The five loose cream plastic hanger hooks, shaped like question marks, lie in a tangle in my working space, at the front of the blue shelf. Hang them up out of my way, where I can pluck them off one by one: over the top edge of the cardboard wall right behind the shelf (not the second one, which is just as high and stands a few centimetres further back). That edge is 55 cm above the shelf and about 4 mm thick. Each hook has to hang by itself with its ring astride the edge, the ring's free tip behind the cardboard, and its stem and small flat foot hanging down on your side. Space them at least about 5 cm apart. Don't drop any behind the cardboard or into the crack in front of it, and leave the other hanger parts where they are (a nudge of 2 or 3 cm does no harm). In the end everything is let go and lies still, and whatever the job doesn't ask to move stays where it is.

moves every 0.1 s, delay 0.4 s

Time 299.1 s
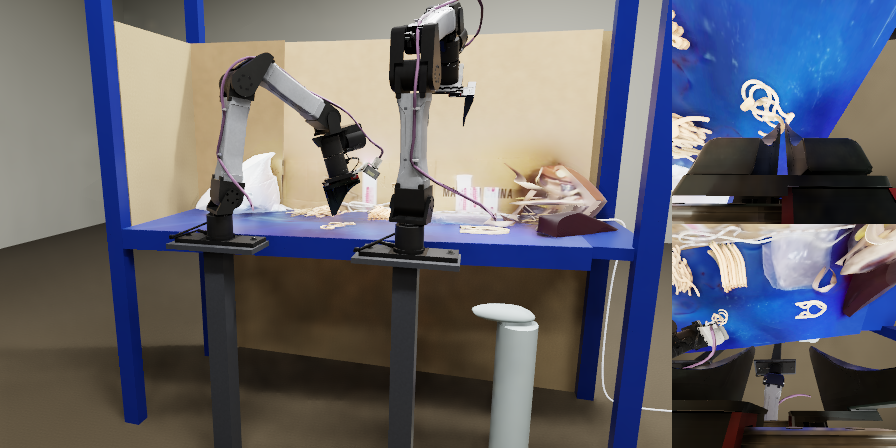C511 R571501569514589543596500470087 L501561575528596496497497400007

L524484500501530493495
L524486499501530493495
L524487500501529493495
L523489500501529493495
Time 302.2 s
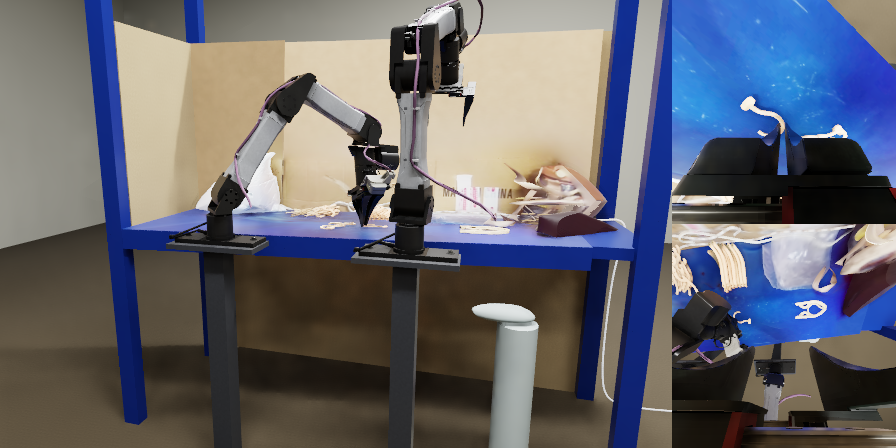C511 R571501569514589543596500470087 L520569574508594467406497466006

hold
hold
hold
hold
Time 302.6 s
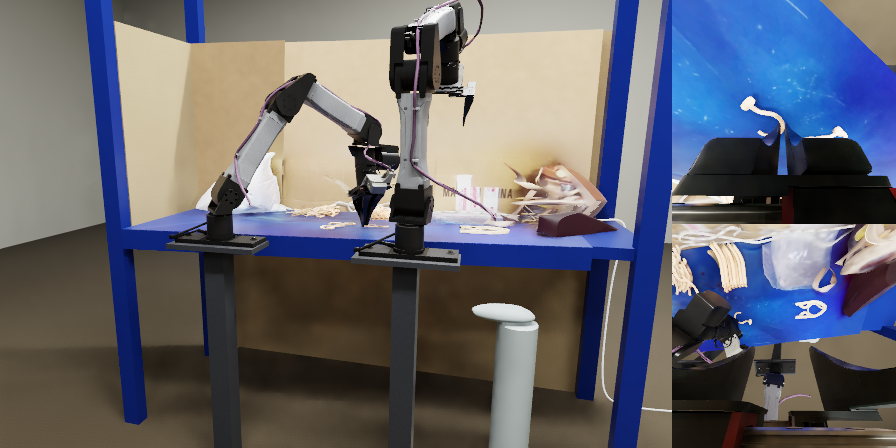C511 R571501569514589543596500470087 L520569573509594467406497467006

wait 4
L500498500500500499514
L500498500500500500513
L500497500500500499510
L502497501
L501491502
L501485502
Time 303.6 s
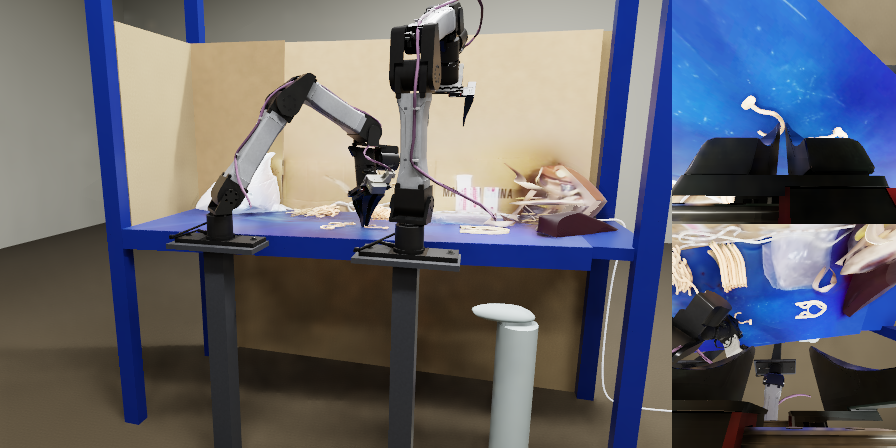C511 R571501569514589543596500470087 L520570572508594466405497467018

L502474502
L505463503
L511457507504500495500
L513456508504500494500
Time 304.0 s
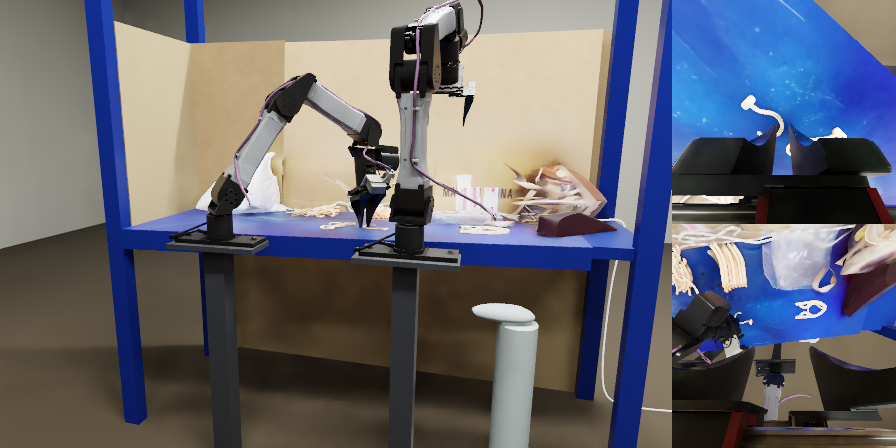C511 R571501569514589543596500470087 L520570572508593465405496468018

L511465507504500494500
L511473507505500493500
L509478506504499494500
L508479506504499494500
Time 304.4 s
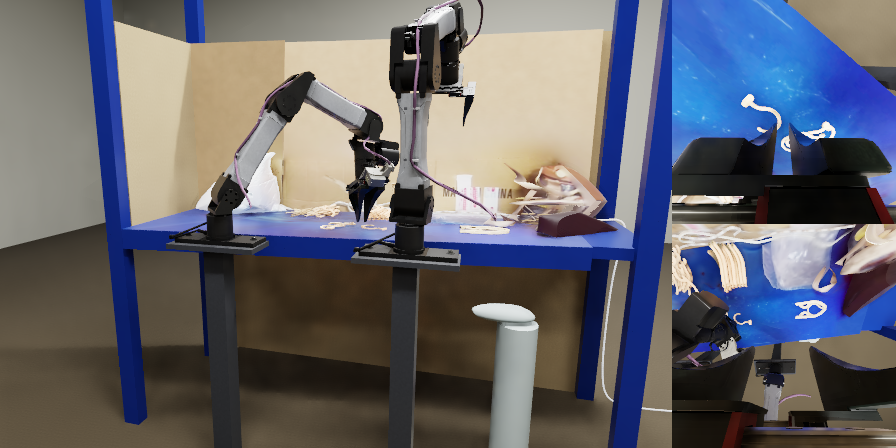C511 R571501569514589543596500470087 L518564571504593463406492468018

L509480506504499494500
L508480506504499495500
L508480505504499495500
L508480506504499495500
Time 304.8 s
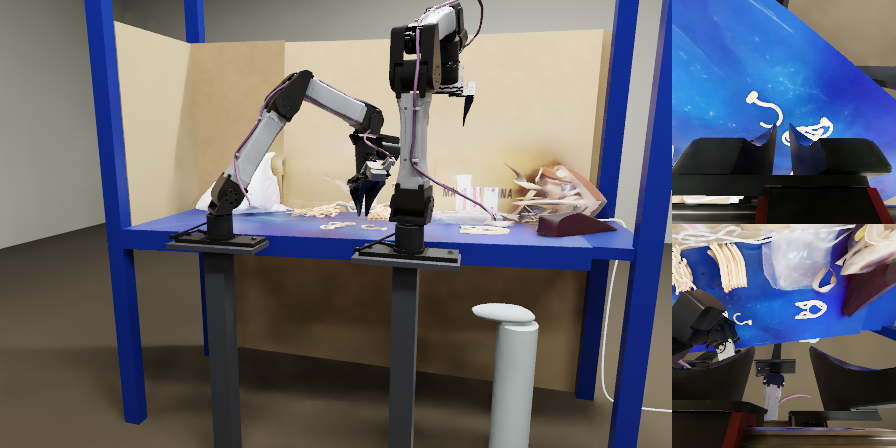C511 R571501569514589543596500470087 L519562571505593463406493468018

L508480506504499495500
L509480506504499494500
L508480506504499495500
L508480506504499495500
L508480506504499495500
L500500500500500500500
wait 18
L500498500499496499508
L499497500499492497508
L497494500498485495505
L495489501497479494500
L493485502496475493500
L490485504495473493500
L488487503494472493500
L487488502493472493500
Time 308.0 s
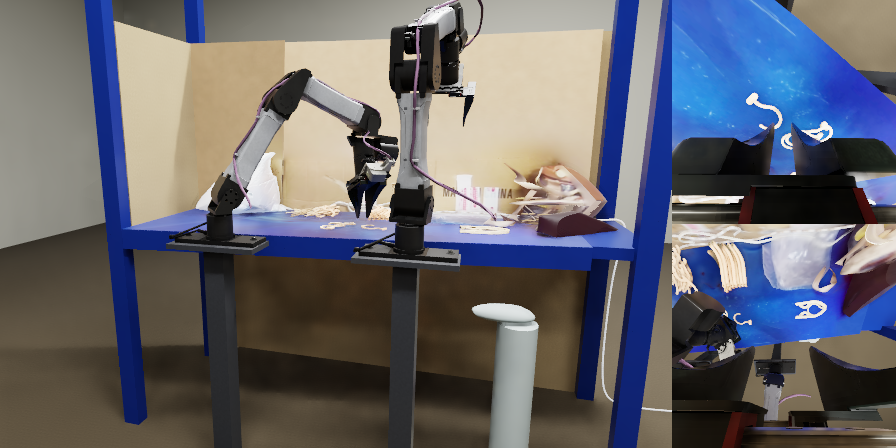C511 R571501569514589543596500470087 L519562571510592463407495463026

L486488502492472493500
L486488502492472494500
L486489502492472494500
L486490502492472494500
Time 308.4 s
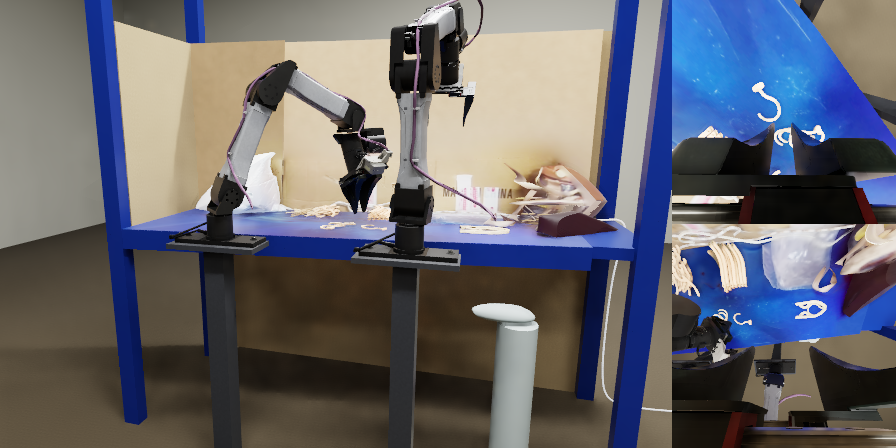C511 R571501569514589543596500470087 L517559572528590466418504442026

L486491502492472494500
L486491502492472493500
L487492502491472493500
L487492502491472494500
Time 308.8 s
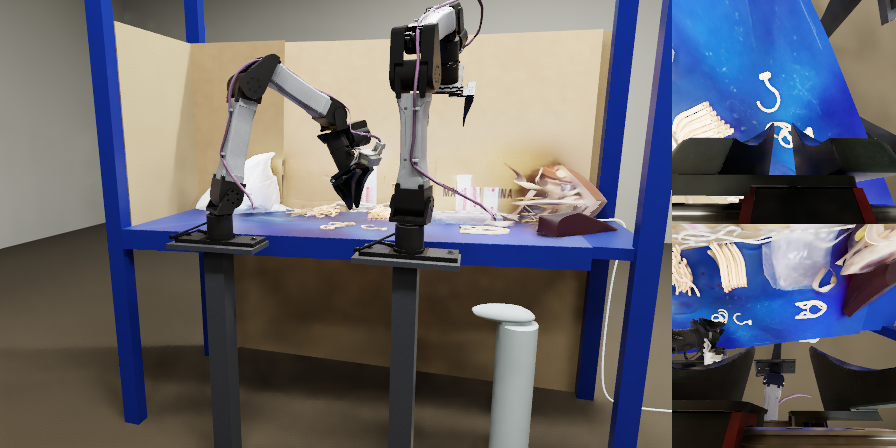C511 R571501569514589543596500470087 L514556573544585472436508423026

L488494502491472494500
L488495502491472494500
L489497504491472494500
L489498506492471495500
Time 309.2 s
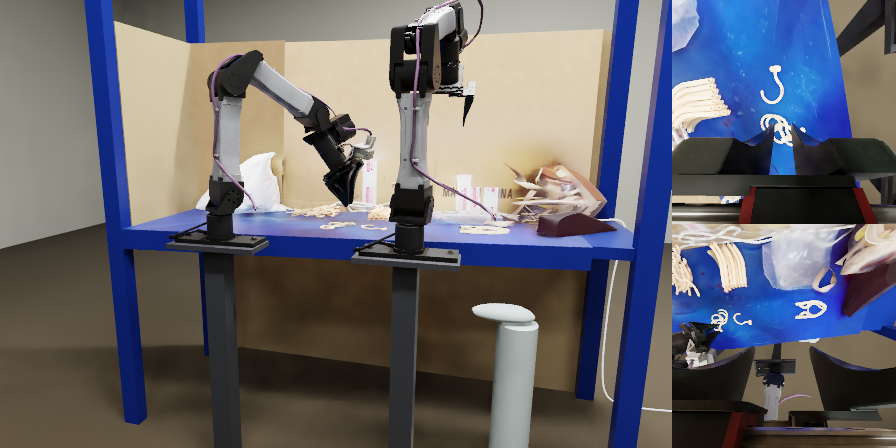C511 R571501569514589543596500470087 L510553574558580482458510410026

L490500507492470495500
L491502507493470495500
L493504507493470495500
L493506507492470495500
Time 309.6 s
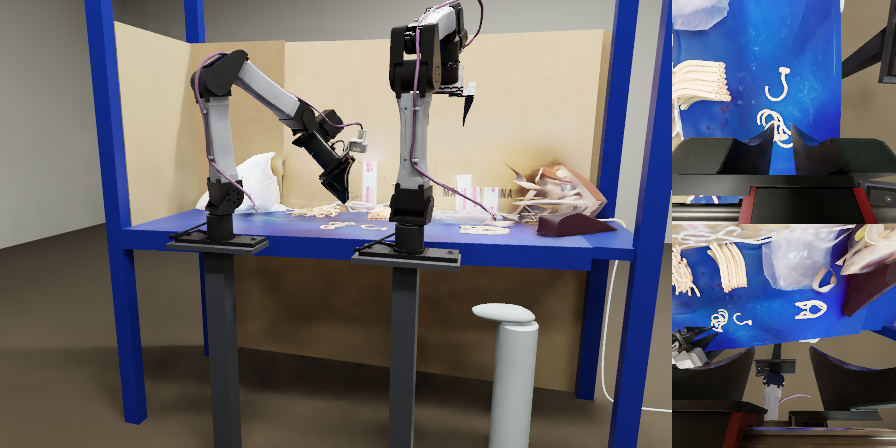C511 R571501569514589543596500470087 L509551574569572493481508402026

L496510506493477498500
L497513505495484500500
L499513505497490501500
L499514505498493502500
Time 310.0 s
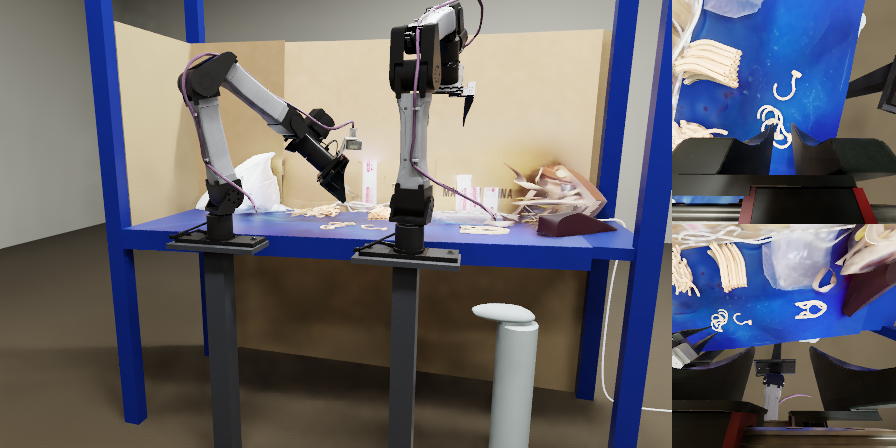C511 R571501569514589543596500470087 L507551575575566510510503401026

L499515504499494502500
L499517504499495502500
L498517503499496503500
L498514504498496503500
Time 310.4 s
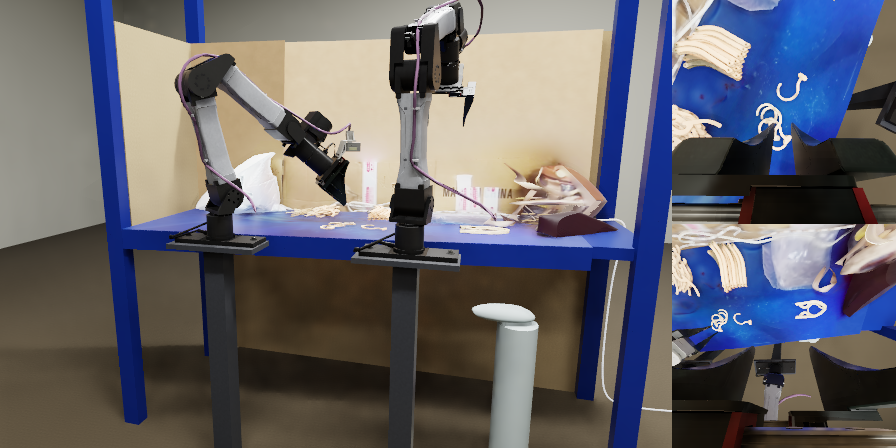C511 R571501569514589543596500470087 L507552576575564515520500402026

L498511504499496503500
L498509504499496502500
L498508504499496502500
L498508503499496502500
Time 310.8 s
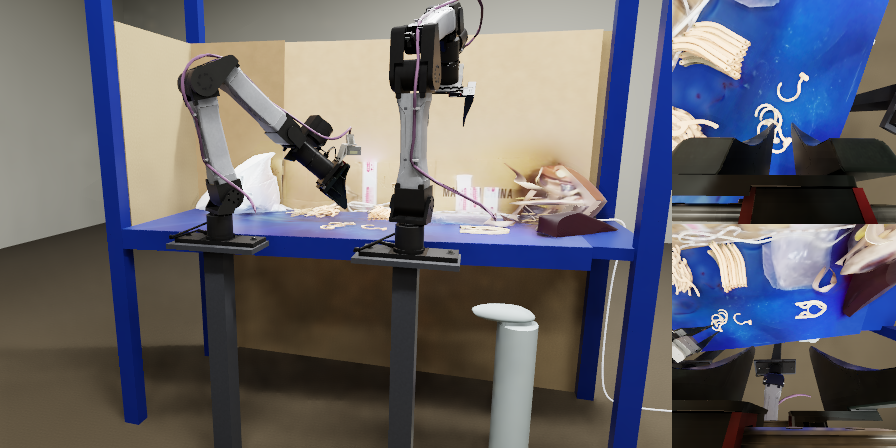C511 R571501569514589543596500470087 L508555576575564516521500402026

L498508503499496503500
L498508503499496503500
L498508504499496502500
L498508504499496502500
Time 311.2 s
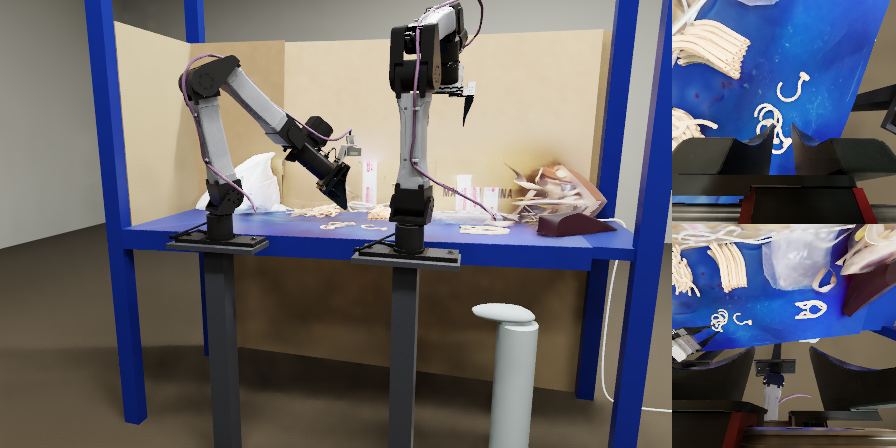C511 R571501569514589543596500470087 L508555576575564516521500402026

L497508504499496502500
L497508504499496503500
L497508504499496502500
L498508504499496502500
L498515505499496503500
L499523506499495504500
L499530506498495505500
L498532506498494505500
L498527506498495504500
L498523504498495504500
L498518504499495503500
L498515503499496503500
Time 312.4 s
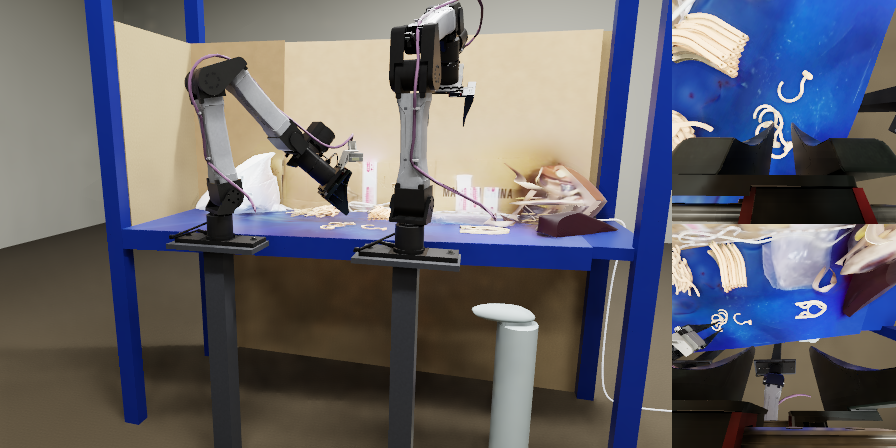C511 R571501569514589543596500470087 L509560577574565516521500402026

L498514503499496503500
L498513503499496503500
L498513503499496502500
L497513503499496502500
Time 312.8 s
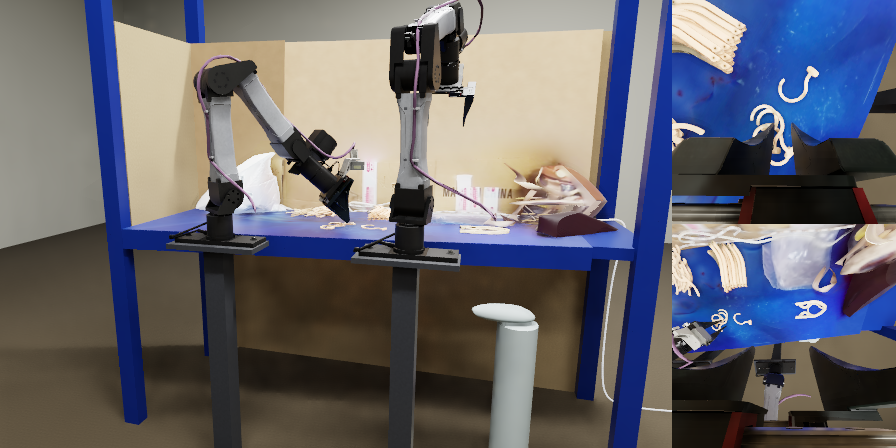C511 R571501569514589543596500470087 L509565578573566516523499403026

L496514502499496503500
L496515501499496504500
L497510501499497503475
L498503500500499501475
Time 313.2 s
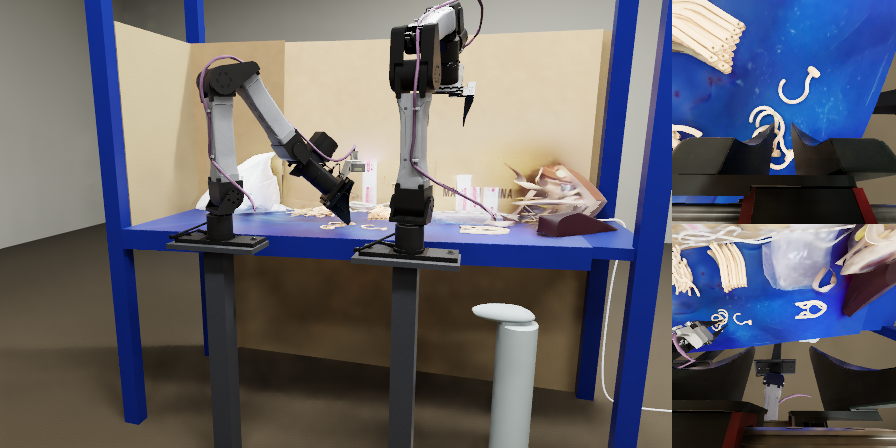C511 R571501568514589543596500470087 L510566578574565517522499403026

L498502501500498501489
L498503501499498501491
L498503501499498501491
L498503501499498501491
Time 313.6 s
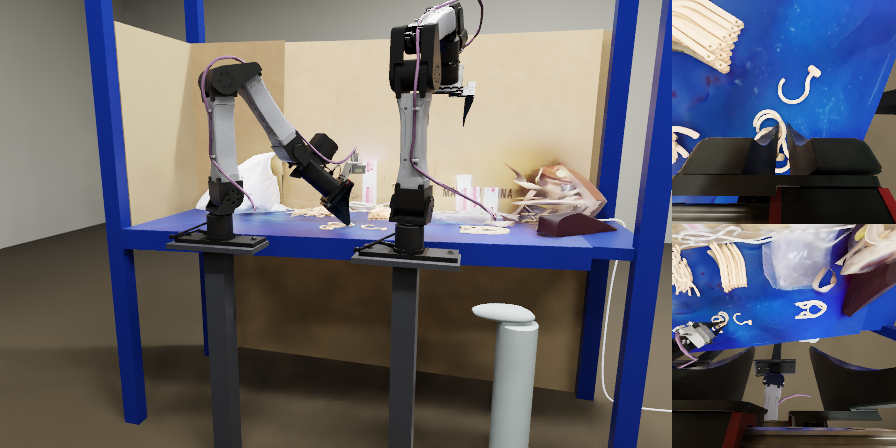C511 R571501568514589543596500470087 L510567578574566517522500403011

L498492500
L498481500
L498469504500499500491
L504456511503499497491
L502450523504500494491
L494452531505500493491
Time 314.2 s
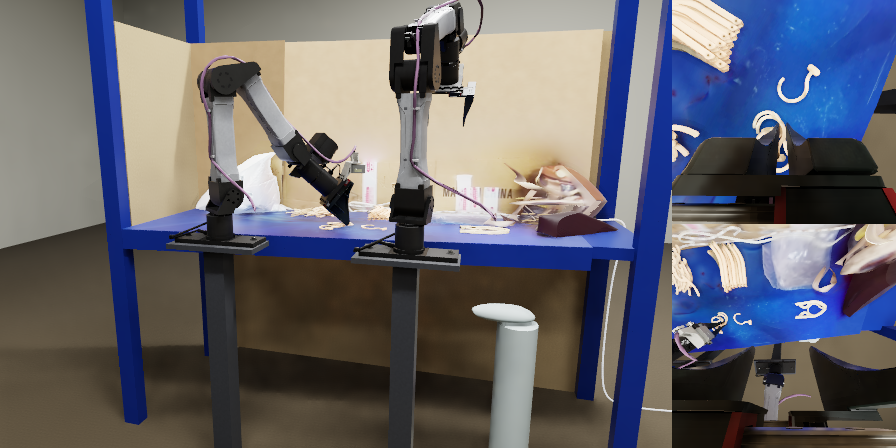C511 R571501568514589543596500470087 L508567576571569515522498403010

L491462531505500494491
L494470524505502495491
L498475519504503496491
L499477517504502496491
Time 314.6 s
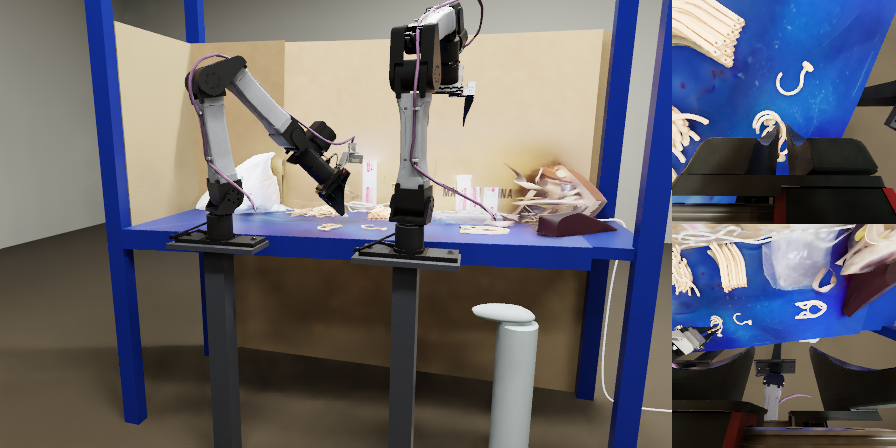C511 R571501568514589543596500470087 L505557579570570515524496403010

L501478516504502496491
L502480514505501496491
L501478515505501496491
L499476516504501496491
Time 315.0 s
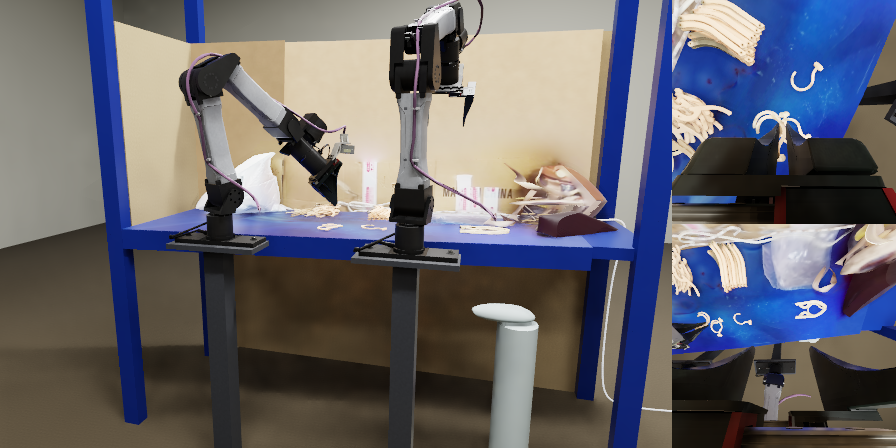C511 R571501568514589543596500470087 L501553583571569514524496403010

L501476515504500496491
L504479513505501496491
L505482510505501496491
L504484509504500497491
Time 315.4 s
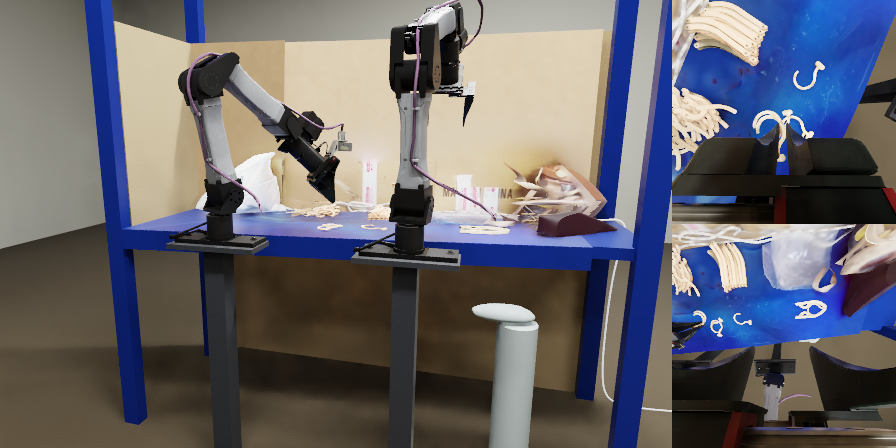C511 R571501568514589543596500470087 L499551585571569513523495403010

L504485510504500497491
L504485510504500497491
L504484510504499497491
L504484510504499497491
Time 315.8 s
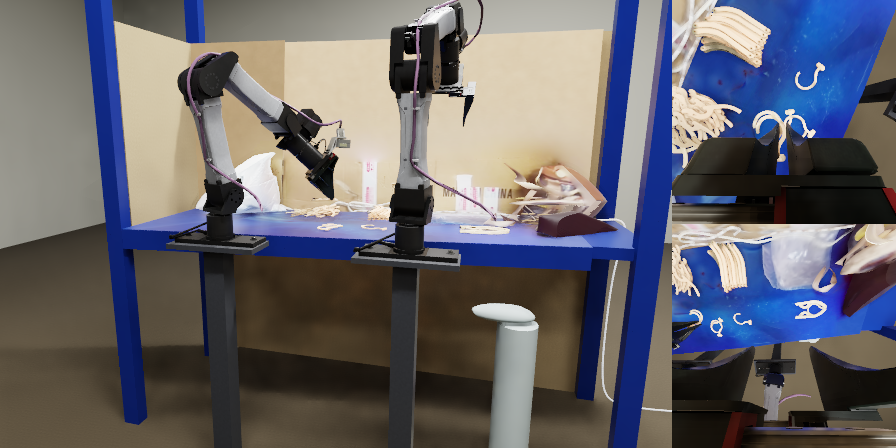C511 R571501568514589543596500470087 L499550585572568513522496403010

L504484510504499497491
L504484510504499497491
L504484510504499497491
L504485510504499497491
L503487509503499497491
L501493506
L501496504
L502496503
L502496503
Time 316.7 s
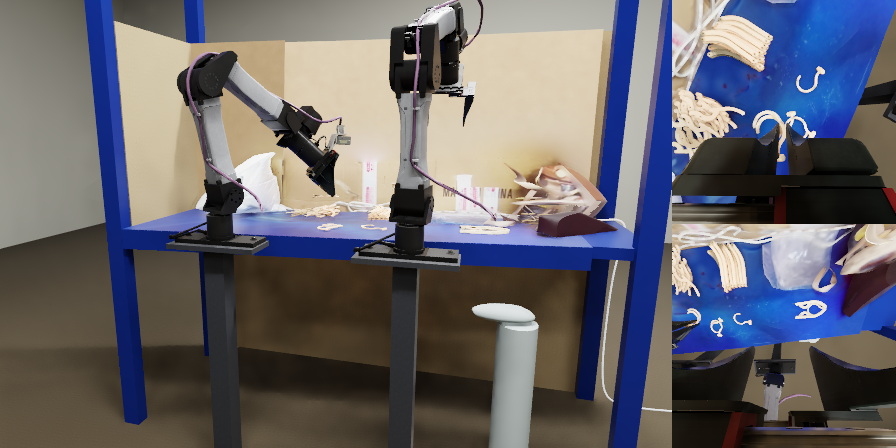C511 R571501568514589543596500470087 L500547587573567515522498402010

L502496503
L502496503
L502496503
L502496503
L501497503
L501498502
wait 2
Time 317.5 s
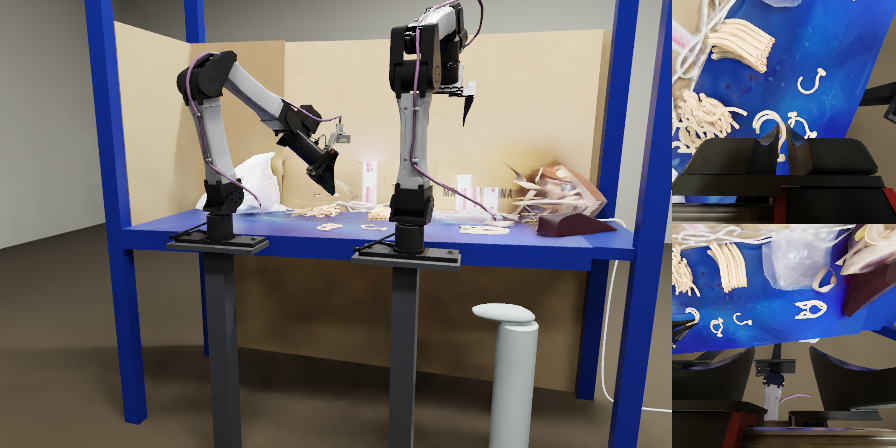C511 R571501568514589543596500470087 L500547587573567515522498403010

hold
L490505499500500500491
L480511497499501501491
L468520498
L461532495498502502491
L469531492497503503491
L480536489497504502491
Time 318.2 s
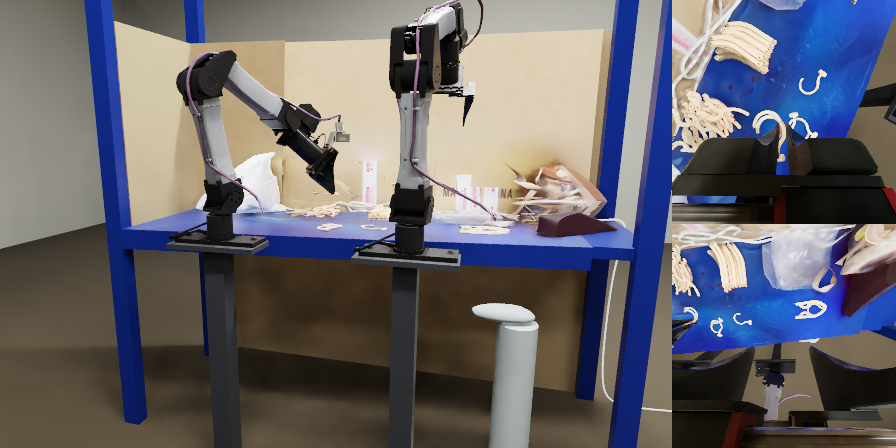C511 R571501568514589543596500470087 L499545589574565517523499403010

L487542488497504502491
L485551486494503504491
L486550485492502505491
L489545485493501504491
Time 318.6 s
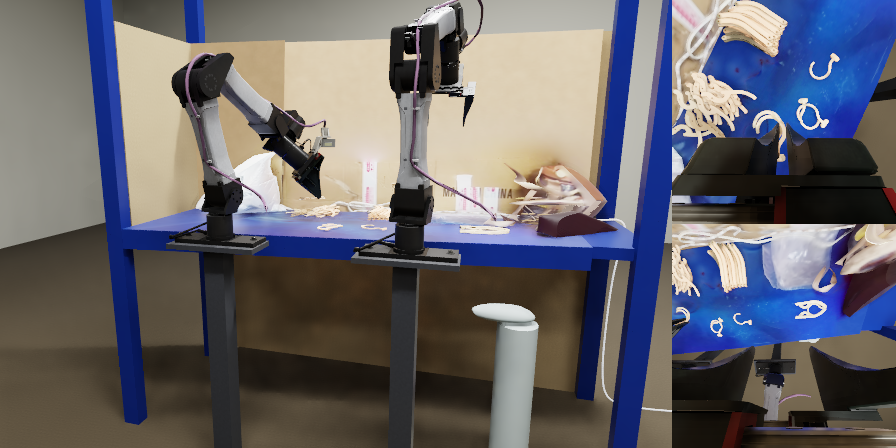C511 R571501568514589543596500470087 L489550591574564519524500403010

L491537485494501503491
L491534485494501503491
L491530485494501504491
L492527485494501504491
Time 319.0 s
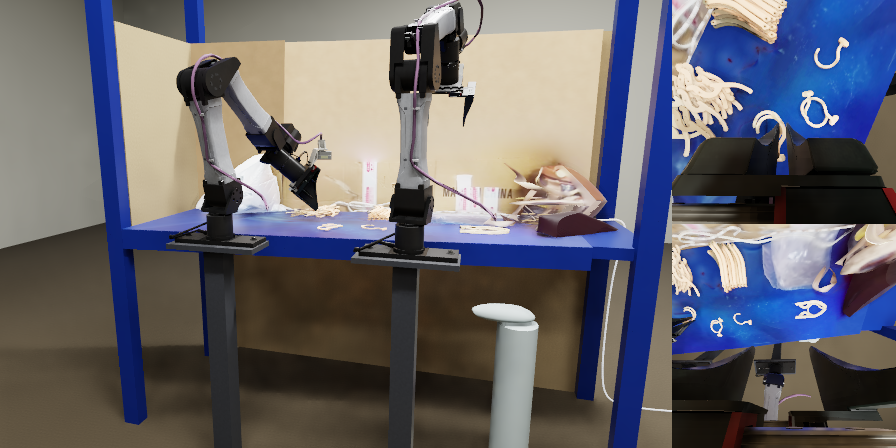C511 R571501568514589543596500470087 L487559591574565518523500403010

L492524486494501503491
L492523486494501503491
L492521485494501503517
L492520486494501503517
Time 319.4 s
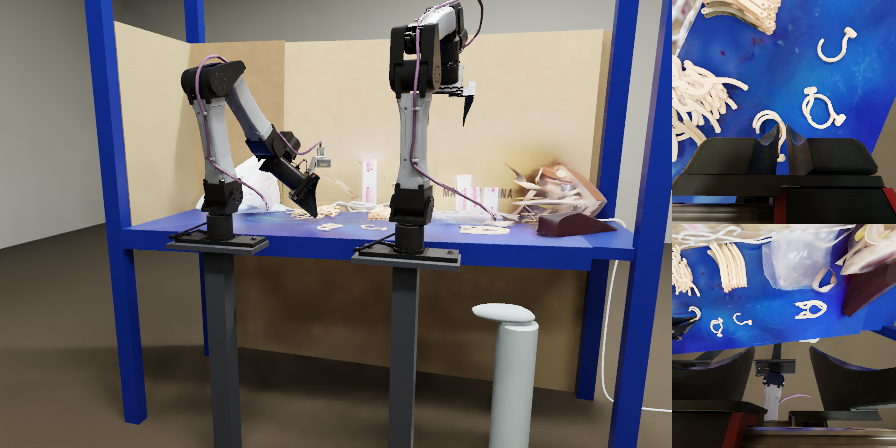C511 R571501568514589543596500470087 L487564590574564517523500403010

L493519486494501503514
L492519486495500503500
L492510487495500503500
L491502488495500503500
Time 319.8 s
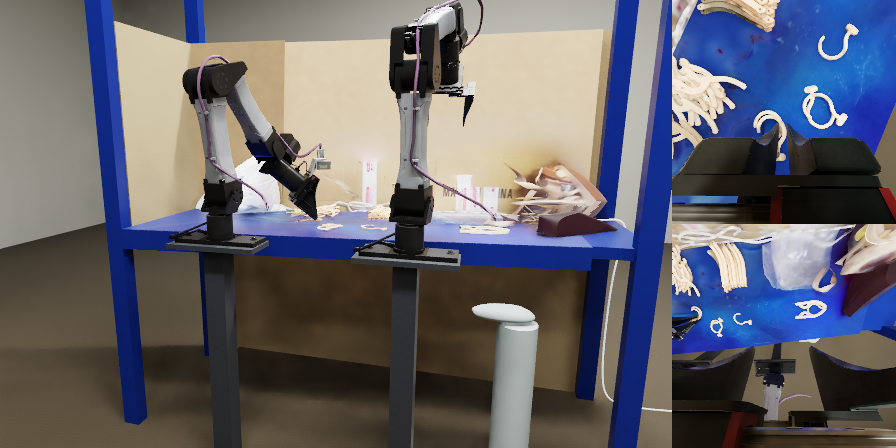C511 R571501568514589543596500470087 L487565590575564517522500403018

L490485490497500502500
L491466498
L493453503504501498500
L494450504505501497500
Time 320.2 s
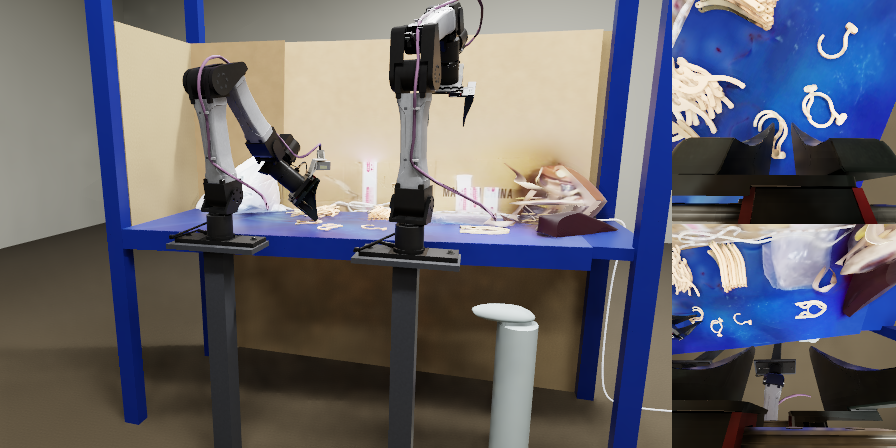C511 R571501568514589543596500470087 L486566589574565516522498403026

L495463501503502498500
L496475500
L498490498
L499498498
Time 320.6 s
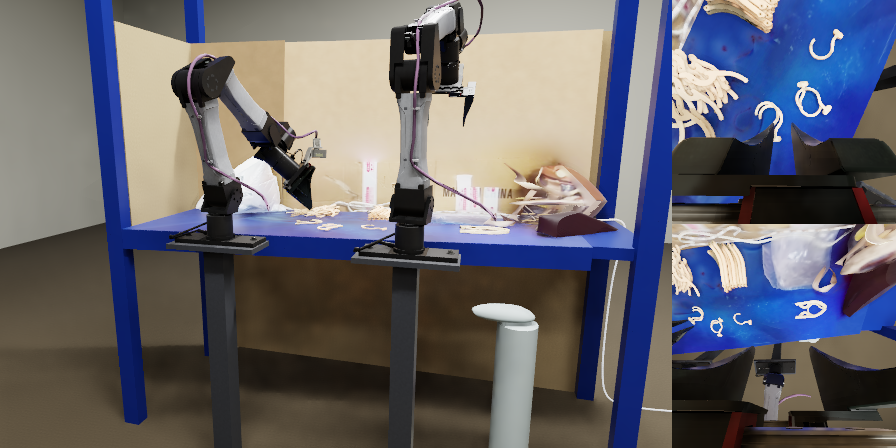C511 R571501568514589543596500470087 L483552588573566516524497403026

L499501497
L499502497
L499501497
L499501498
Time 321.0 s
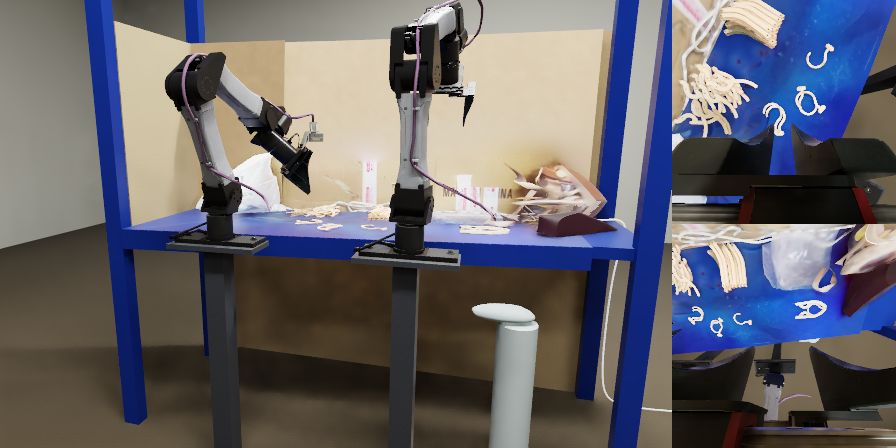C511 R571501568514589543596500470087 L482546589574565517523499403026

L499501498
L499501498
L499502497
L499502497
L499502498
L499502498
L499502498
R495507501501496501460 L499501498498496501494
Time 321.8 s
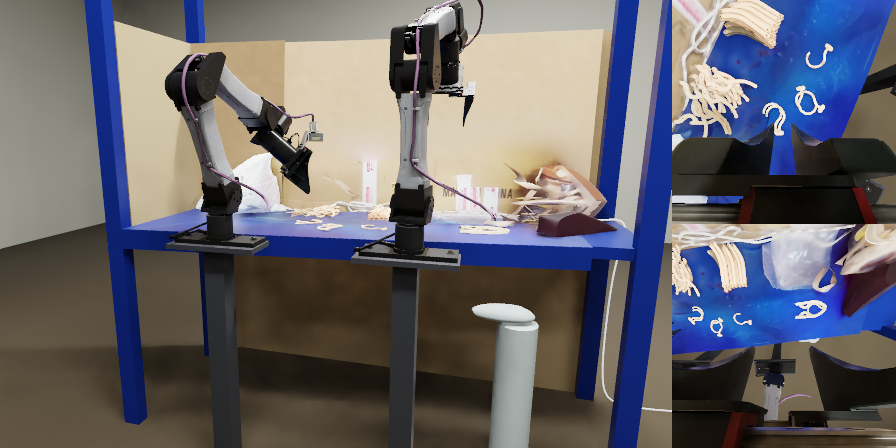C511 R571501568514589543596500470087 L482546589574565516522499403026

R489514502502491501460 L499500498497492501494
R480525501504484502461 L499499499494484502500
R472528501506478503482 L498500500492478503500
R467528501507473504490 L498503501490474504500
R466528502508471504500 L496504502490471504500
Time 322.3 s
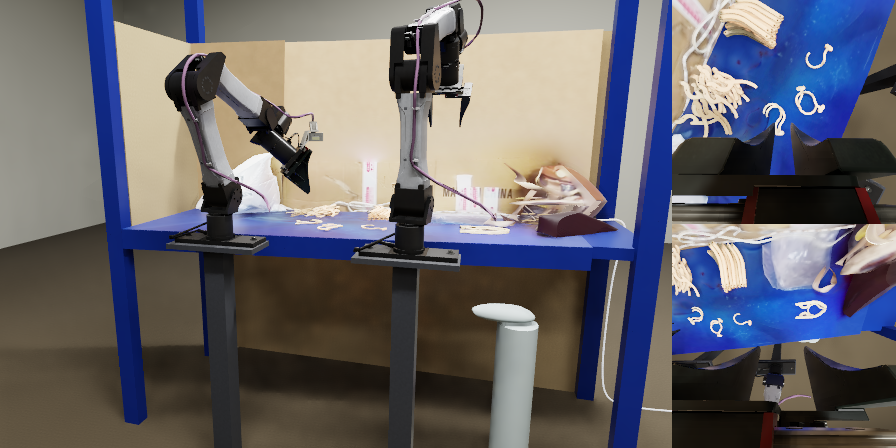C511 R571502569513589543596500471059 L482545589574565517523499403022

R465528503508470504500 L496506504490470504500
R464527502508470504500 L495505505490469504500
R465525503508470504500 L495506506491469504500
R466524503508470505500 L496505507491469504500
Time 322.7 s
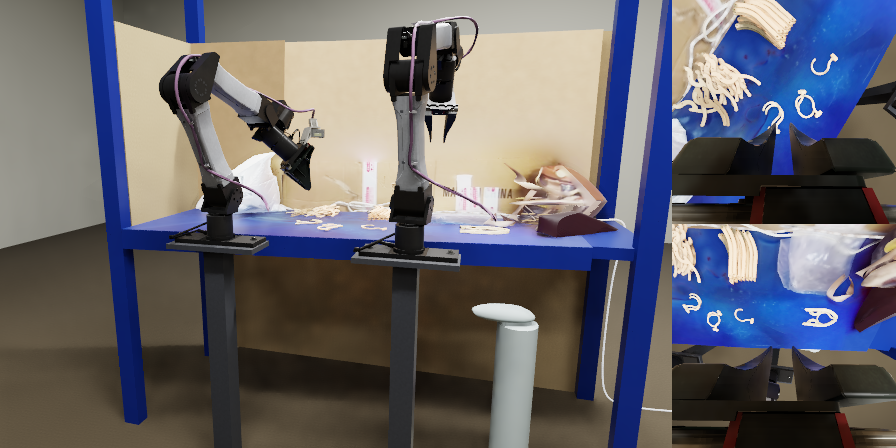C511 R564514569501587550600503492030 L482543588569567527541493409021

R466523503509470505500 L497504508492468504500
R466523502509470505500 L497505508492468504500
R466522502510470505500 L496508508491468505500
R467521502510469505500 L496510509491468505500
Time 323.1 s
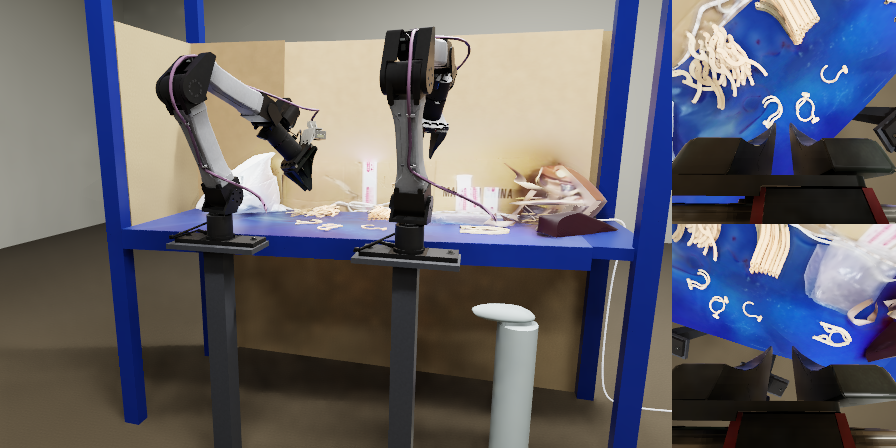C511 R556522570486584552598507516030 L482544589560572536561488421021

R468521502510469505500 L497509511492468505500
R468522502510469505500 L498509510493468504500
R469525503510470505500 L499508510494468504500
R470527502509470505500 L499508510494468504500
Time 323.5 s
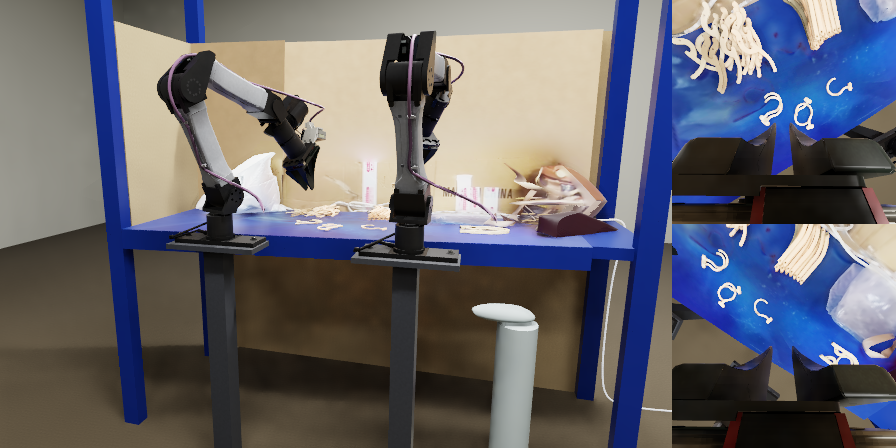C511 R548531570468580551590509542030 L482544590547577543579485440021

R472528501509470506500 L500508511494468505500
R474528502509470506500 L501509511494468505500
R476529502510470506500 L502509512495468504500
R478530503511470506500 L502509512496468504500
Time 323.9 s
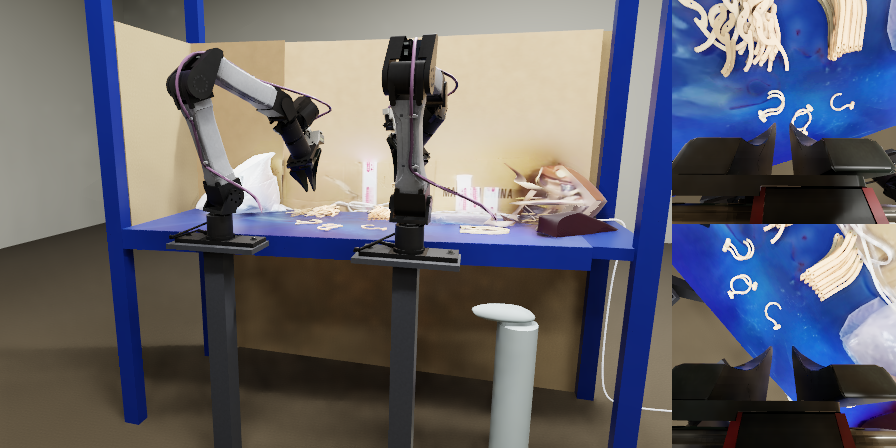C511 R540540571450574545572507569030 L483546592530583547593484468021

R480531503509478505500 L502509511496469504500
R482531504508486504500 L503509511497470504500
R485519500504492504500 L501507509499477504500
R488509496501495504500 L501508509499477504500
